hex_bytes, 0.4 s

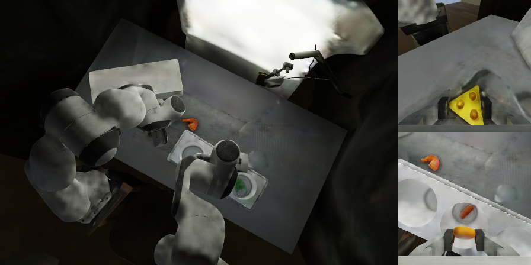R 77 1162 86, -2 100 -8, 99 1 -12, 29. L -224 1324 264, -52 84 -16, -29 0 96, 44. Camera 1340, 0 98 18, 100 0 0

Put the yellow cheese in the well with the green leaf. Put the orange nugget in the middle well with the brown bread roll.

7977D883C7FE85576AB03800800800800800800809
